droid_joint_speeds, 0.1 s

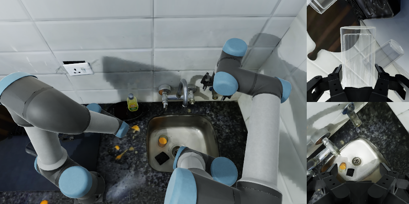R joints -205 -117 116 -90 -91 17, 332 -316 312, 1 -2 -100, -66 -75 1, 85. L joints -214 -72 139 -68 -45 -52, 263 502 119, -19 98 -1, -60 -12 -79, 57. Camera -137 -1 1042, 52 -3 -86, -6 -100 0

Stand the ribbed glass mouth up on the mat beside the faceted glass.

[0.00, 0.00, 0.00, 0.00, 0.00, 0.00, 0.00, 0.13, 0.04, -0.17, 0.10, -0.65, 1.72, 0.53]
